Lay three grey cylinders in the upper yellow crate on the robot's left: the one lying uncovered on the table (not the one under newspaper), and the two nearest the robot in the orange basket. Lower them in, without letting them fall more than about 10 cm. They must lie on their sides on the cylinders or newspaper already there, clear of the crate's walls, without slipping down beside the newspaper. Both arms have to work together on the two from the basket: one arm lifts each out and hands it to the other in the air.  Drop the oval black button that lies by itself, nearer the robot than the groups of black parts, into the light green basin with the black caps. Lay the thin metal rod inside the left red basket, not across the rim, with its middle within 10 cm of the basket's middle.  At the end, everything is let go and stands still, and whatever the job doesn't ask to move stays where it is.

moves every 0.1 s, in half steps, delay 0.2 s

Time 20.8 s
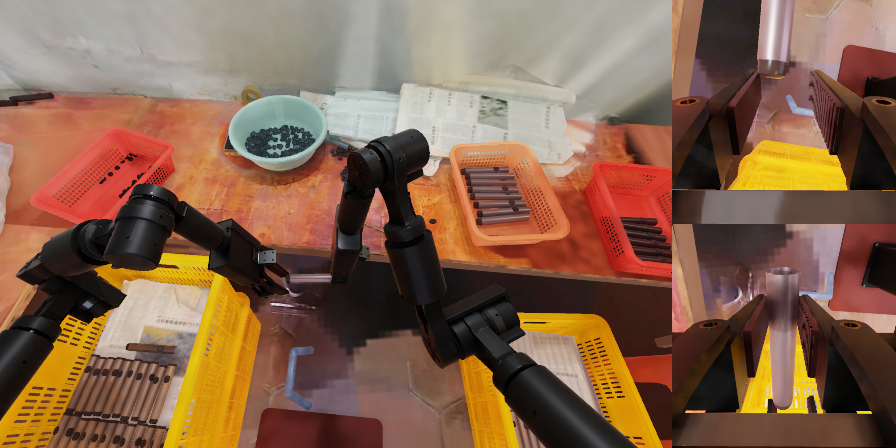C558 R500672318489599498500498400022e548636277 L470675315536593502509499400036e370633305

R508496499 L488498498
R508498501 L490496498
L496500499
hold
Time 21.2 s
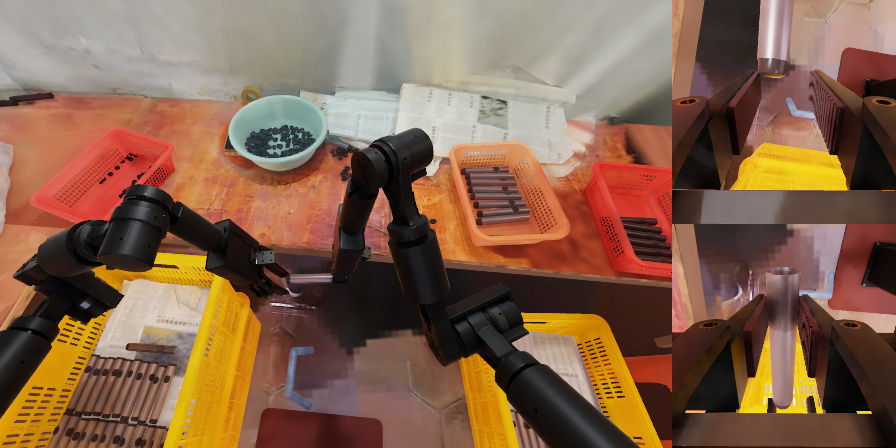C558 R500671317487599499502499400022e549636277 L469673315538592503508500400036e369633305

hold
hold
L500500500500500500512
L500500500500500500512
L500500500500500500509
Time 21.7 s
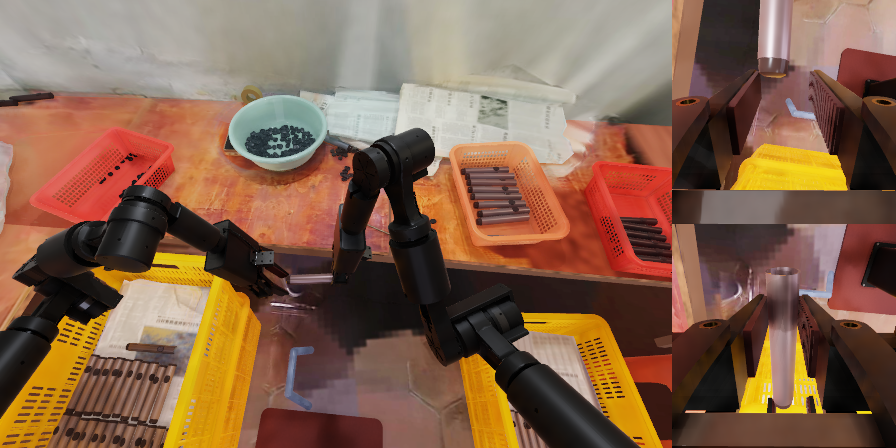C558 R500671317487599499502499400022e549636277 L469674315538592502508499400039e369633305

hold
hold
hold
hold
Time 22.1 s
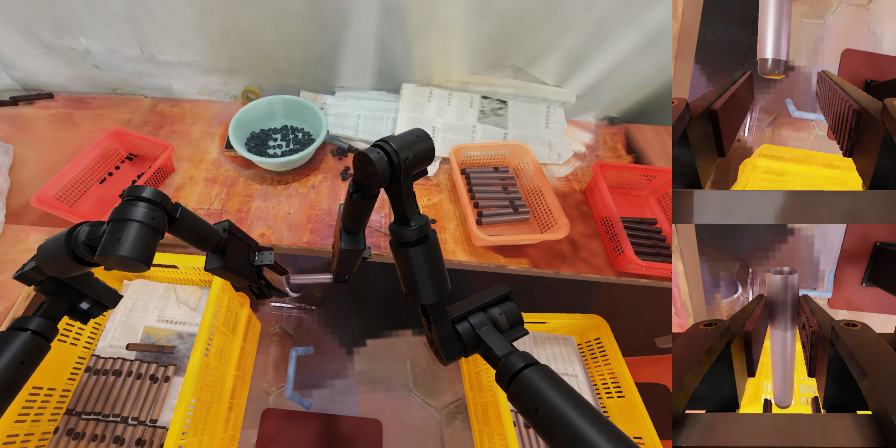C558 R500671317487599499502499400022e549636277 L469674315538592502508499400047e369633305

R492500499 L510496502
R486500497502496502490 L522494504500500498500
R480500496502494502490 L530494503501502496500
R474500497502494502490 L534494502501502496500
R478500496e505492505 L530494501501502496500
R484500497e511492508 L524494500
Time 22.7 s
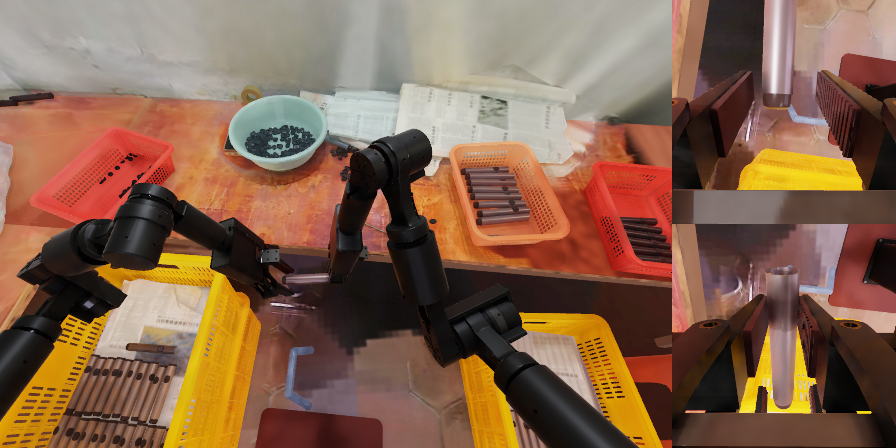C558 R497671317486599499505500400022e549636277 L474672316540592503507500400047e371632305

R494500501 L514498501
L504500501
hold
hold
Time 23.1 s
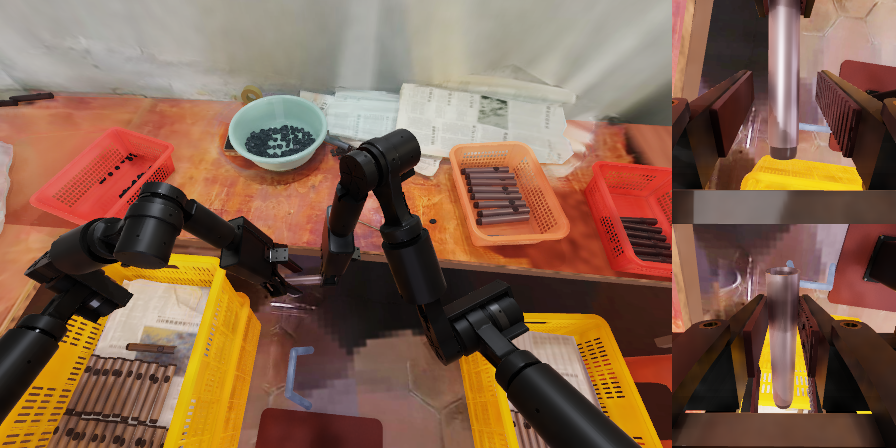C558 R494671317485599499506500400022e549635278 L478672316541591503506500400047e374632306

L500500500500500500460
L500500500500500498460
L500500500500500500465
L500500500500500500479
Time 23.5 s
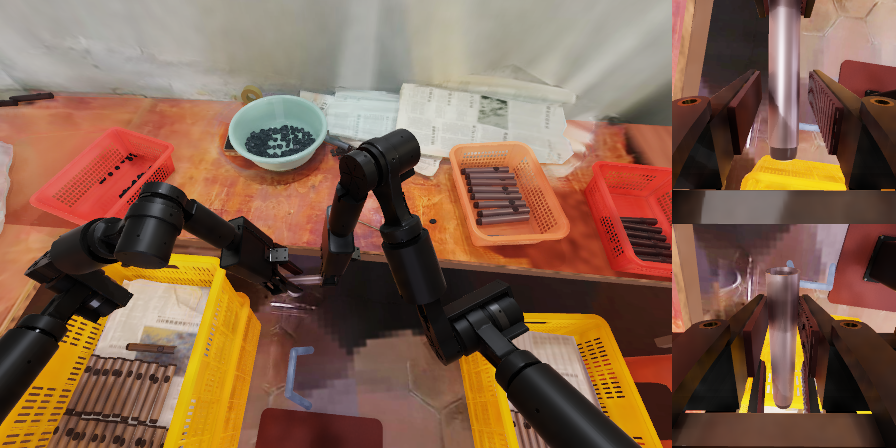C558 R494671317485599499507500400022e549635278 L478672316542591503506500400022e374632306

L500500498500500500479
L500500500500500500479
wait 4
R500500500500498500514
R500500500500498500508
R500500500500498500507
